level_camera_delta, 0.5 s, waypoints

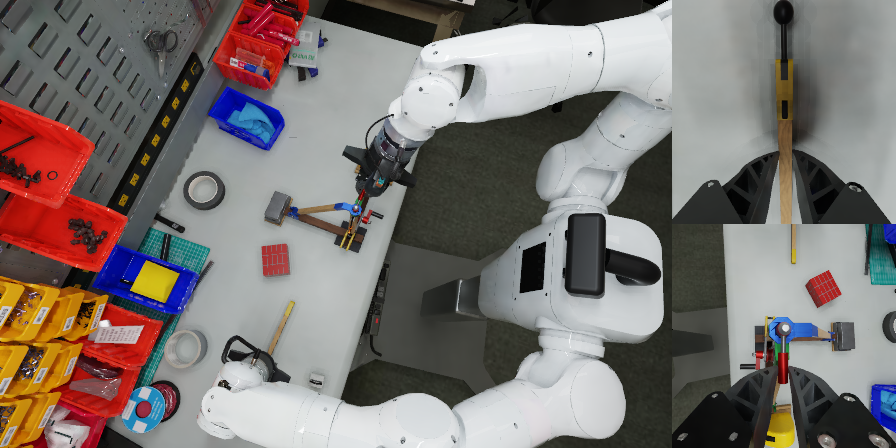R 59 706 264, -27 95 -17, -90 -19 40, 8. L -170 951 -84, 4 99 12, -91 -1 41, 11. Camera 966, 0 96 27, 100 0 0

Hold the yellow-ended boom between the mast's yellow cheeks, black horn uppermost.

R495500490500501500492 L500500500500500500489
